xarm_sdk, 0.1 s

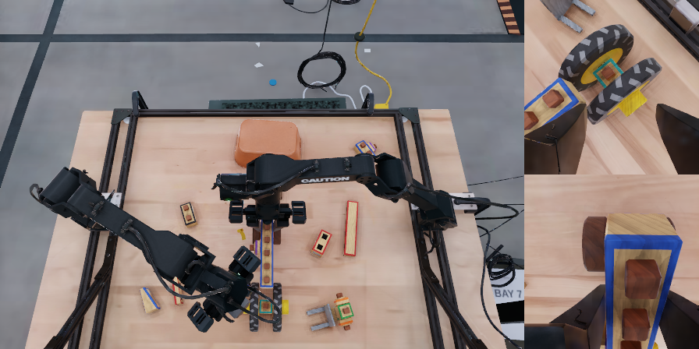R -48 -4 122, -26 2 -97, -1 -100 -1, 31. L -220 52 180, -17 -43 -88, -76 63 -16, 45. Camera -298 -4 1021, 41 1 -91, 0 -100 -1
right.set_servo_cartesian([-48.1, -4.4, 122.1, -179.1, 14.8, -0.3])
right.set_gripper_position(333)
left.set_servo_cartesian([-220.0, 52.3, 179.6, -169.7, -25.9, -134.3])
left.set_gripper_position(483)

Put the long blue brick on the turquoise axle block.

right.set_servo_cartesian([-48.1, -4.3, 122.0, -179.1, 14.8, -0.3])
right.set_gripper_position(0)
left.set_servo_cartesian([-220.0, 52.2, 179.8, -169.7, -25.9, -134.3])
left.set_gripper_position(488)
